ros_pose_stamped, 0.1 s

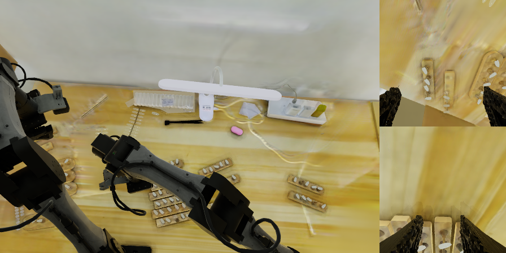R 220 175 28, -2 -3 -100, 96 28 -2, 43. L 354 471 110, 0 -1 -100, -86 -50 0, 93. Camera 52 34 854, 39 1 -92, 5 -100 1
right_pose: {position: {x: 0.2197, y: 0.1751, z: 0.0284}, orientation: {x: 0.601, y: 0.799, z: -0.015, w: 0.001}}
right_gripper: {position: 0.0431}
left_pose: {position: {x: 0.3542, y: 0.4709, z: 0.1098}, orientation: {x: 0.867, y: -0.498, z: 0.001, w: 0.003}}
left_gripper: {position: 0.0930}

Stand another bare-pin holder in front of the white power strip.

right_pose: {position: {x: 0.2212, y: 0.1781, z: 0.0270}, orientation: {x: 0.603, y: 0.798, z: -0.005, w: -0.004}}
right_gripper: {position: 0.0435}
left_pose: {position: {x: 0.3543, y: 0.4710, z: 0.1098}, orientation: {x: 0.867, y: -0.498, z: 0.001, w: 0.002}}
left_gripper: {position: 0.0938}
